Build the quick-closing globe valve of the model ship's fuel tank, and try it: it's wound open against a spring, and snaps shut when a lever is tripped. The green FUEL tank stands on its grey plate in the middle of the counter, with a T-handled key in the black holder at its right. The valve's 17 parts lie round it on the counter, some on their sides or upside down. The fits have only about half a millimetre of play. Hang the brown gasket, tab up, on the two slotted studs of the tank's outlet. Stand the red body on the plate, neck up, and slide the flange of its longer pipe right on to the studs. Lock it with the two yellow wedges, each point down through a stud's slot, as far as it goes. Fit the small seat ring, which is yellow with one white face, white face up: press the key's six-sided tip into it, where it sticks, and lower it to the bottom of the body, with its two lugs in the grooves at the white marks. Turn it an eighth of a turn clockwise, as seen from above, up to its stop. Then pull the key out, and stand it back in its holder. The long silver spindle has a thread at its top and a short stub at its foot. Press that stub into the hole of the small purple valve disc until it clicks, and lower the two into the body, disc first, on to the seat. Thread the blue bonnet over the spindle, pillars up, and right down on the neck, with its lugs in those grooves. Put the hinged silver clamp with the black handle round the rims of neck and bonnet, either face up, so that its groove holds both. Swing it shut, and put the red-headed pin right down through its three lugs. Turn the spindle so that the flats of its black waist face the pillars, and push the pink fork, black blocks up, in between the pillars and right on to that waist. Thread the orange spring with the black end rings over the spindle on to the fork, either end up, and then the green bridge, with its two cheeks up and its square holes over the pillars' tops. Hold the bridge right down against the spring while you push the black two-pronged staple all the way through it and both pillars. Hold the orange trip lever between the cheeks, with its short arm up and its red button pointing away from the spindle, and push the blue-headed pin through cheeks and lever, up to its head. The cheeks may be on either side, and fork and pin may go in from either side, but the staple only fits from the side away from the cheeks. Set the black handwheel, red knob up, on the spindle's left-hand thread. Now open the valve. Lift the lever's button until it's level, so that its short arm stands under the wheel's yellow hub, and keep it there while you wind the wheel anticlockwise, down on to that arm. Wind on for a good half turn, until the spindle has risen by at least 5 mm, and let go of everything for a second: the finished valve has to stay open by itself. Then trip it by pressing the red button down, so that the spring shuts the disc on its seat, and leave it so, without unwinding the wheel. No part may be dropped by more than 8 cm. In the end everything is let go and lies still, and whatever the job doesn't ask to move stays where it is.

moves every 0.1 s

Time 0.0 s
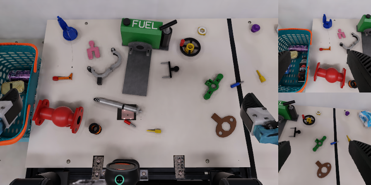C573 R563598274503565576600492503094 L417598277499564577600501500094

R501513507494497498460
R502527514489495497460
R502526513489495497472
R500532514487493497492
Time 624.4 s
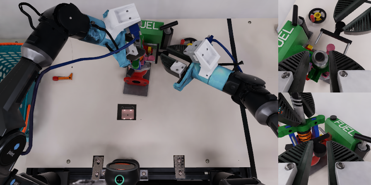C573 R513636319426533559563501578020 L495633324563575520529501404031

L498507497
L498507497
L498507497
L498507497
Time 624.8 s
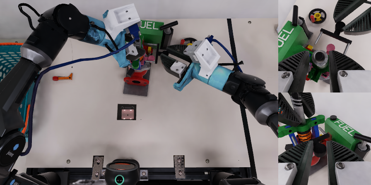C573 R513636319426533559563501578020 L495633324563575520529501404031

L498507497
L498506497
L499506497
L499506497
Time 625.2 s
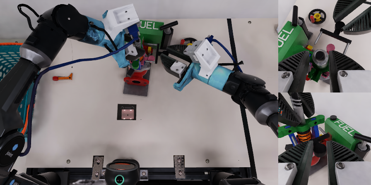C573 R513636319426533559563501578020 L495633324564574520529501404031

L499505498
L499505498
L499505498
L499504498
L499504498
L499504498
L499504499
L500503500
L500503500
L500503500
L500503500
L500503500
L500503500
L500502500
L500502500
L500502500
L500502500
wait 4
R497500500
R494499501
R492499501 L500502500
R491498502
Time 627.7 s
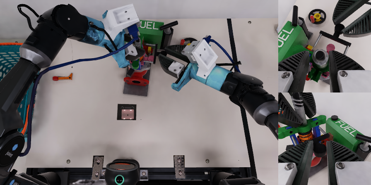C573 R511636319426533558563502578020 L495633324564574520529501404031

R492498503
R495497503
R498498503
R499499502
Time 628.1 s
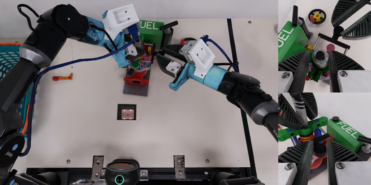C573 R510635319426533559563501578020 L495633324564574520529501404031

R499499502
R499499502
hold
hold
hold
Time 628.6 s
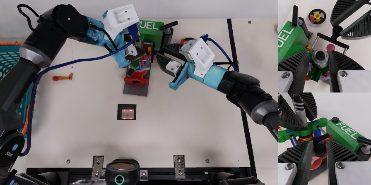C573 R510635320426533559563501578020 L495633324564574520529501404031

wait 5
R499500500501500500490
R498500500
R497500500
R496501500
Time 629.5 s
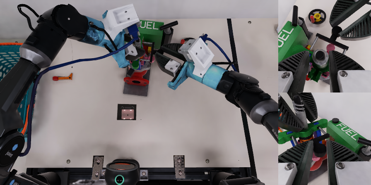C573 R509635320426532559563501578020 L495633324564574520529501404031

R496501500
R496501500
R495500500
R495500501
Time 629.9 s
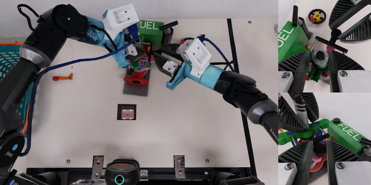C573 R508635320426533559563501578020 L495633324564574520529501404031

R495499501
R494500501
R495500501 L500502499
R497500500 L500502499
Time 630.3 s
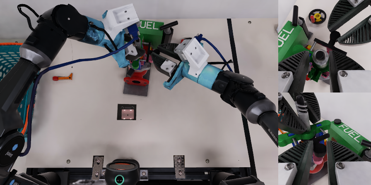C573 R506635320426533559563500578020 L495633324564574520530501404031

L500502499
L500502499
L500502499
L500502499
hold
L500502499
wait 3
L500502499
L500502499
R497500500
R495500501
R493500501501499501490
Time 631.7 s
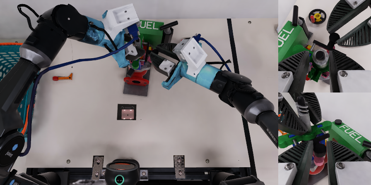C573 R505635320426533559563501578021 L495633324564574520530501404031

R492500501
R492500501
R493500501
R496500500 L500502499
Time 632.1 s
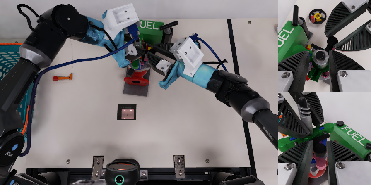C573 R503635321426532559562501578021 L495633324564574520530500405031

R496500500 L500502499
R496500500 L500502499
R496500500 L500502499
R497500500 L501502499
R497499500 L501502499
R497500500 L501502499
R497500500 L501502499
R497499499 L501502499
R497500500 L501502499
R497500500 L501502499
R497500500 L501502499
R497500500 L501502499
R497499500 L502497498500501502500
R497500500 L503492498
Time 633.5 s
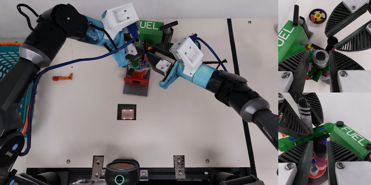C573 R503635321426532559563501578020 L495633324564574520531500405031

R497500499 L503488497
R497500499 L504483497500502502500
R497500500 L504484497
R497500500 L504485497
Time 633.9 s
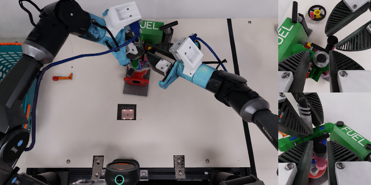C573 R503635321426532559562501578020 L494633324561577518530498405031

R497500500 L504485498503502498500
R497500500 L504484498503502498500
R497500500 L504485498503502498500
R497500500 L504486498503502498500
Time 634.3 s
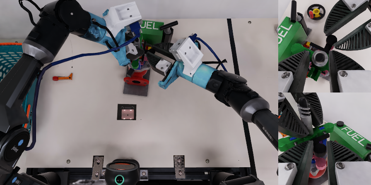C573 R503635321426532559562501578020 L494633324560578517530498404031

R498500500 L504486499503501498500
R498500500 L504487500503501498500
R497500500 L504488501503500498500
R497500500 L502490502503500498500
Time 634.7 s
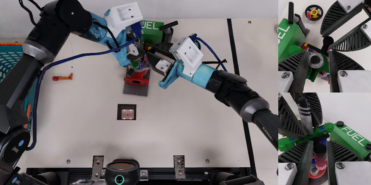C573 R503635321426532559562501578020 L495632323561578516528498404031

R498500500 L501491502502499498500
R498500500 L499492503502499498500
R498500500 L499493503
R498500500 L499495504
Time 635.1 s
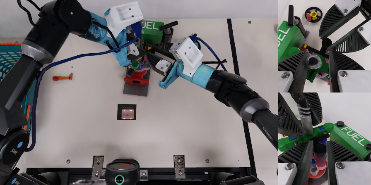C573 R503635321426532559562501578020 L496631322561577516527498404031

R498500500 L499498504
R498500500 L499499503
R498500500 L499500502
R498500500 L499500502
R498500500
R498500500
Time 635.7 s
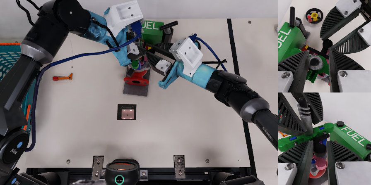C573 R503635321426532559562501578020 L496630323562577517528499404031

R499500499500499500514
R501500499500499500513
R500500499500499500510
R502500499
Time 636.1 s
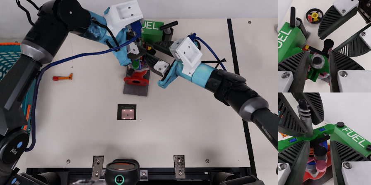C573 R502635321426531559562500578032 L496630323562577517528499404031

R502500498
R502501498
R503501498
R502501498
R501501498
R502501499
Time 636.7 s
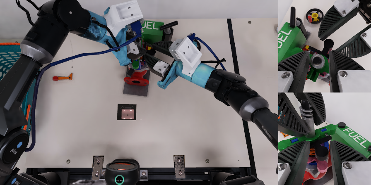C573 R502635321425531558561500579032 L496630323562577517528499404031

R502501499
R502501500
R502501499
hold
hold
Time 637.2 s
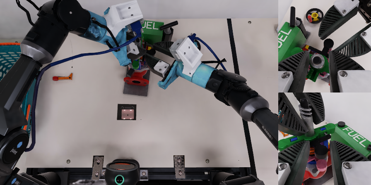C573 R502635321425532558561500579032 L496630323562577517528499404031

hold
hold
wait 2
R505496497 L495496499
R509495494 L490493498501499499500
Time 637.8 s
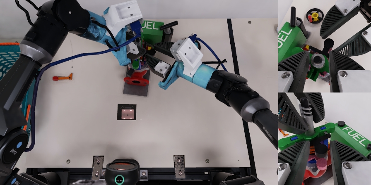C573 R503635320425532558561500579032 L495630323562576518528499404031

R511495492 L488491497
R509496492 L489492497
R507497493 L491494497
R506498494 L492496495
